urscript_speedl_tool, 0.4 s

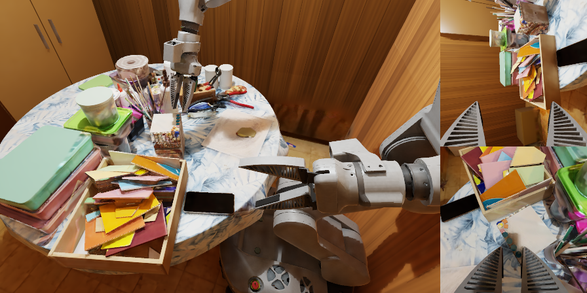R -144 472 678, -19 91 -37, -88 1 48, 34. L 65 378 271, -92 33 20, 32 94 -9, 119. Camera 668, 0 70 71, 100 0 0

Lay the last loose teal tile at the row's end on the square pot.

speedl(in_tool([-0.027, -0.097, -0.111, 0.02, 0.00, -0.01]), a=5) # right
rq_move(102) # right
speedl(in_tool([0.000, 0.000, 0.000, 0.00, 0.00, 0.00]), a=5) # left
rq_move(3) # left
